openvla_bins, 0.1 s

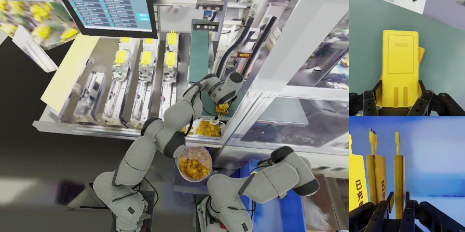R 675 568 1358, -2 52 85, -24 83 -51, 26. L 331 -83 1200, 7 31 95, 97 -24 0, 70. Camera 1206, 2 -52 -85

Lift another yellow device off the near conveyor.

128 127 127 128 128 128 86 128 128 128 128 128 128 85
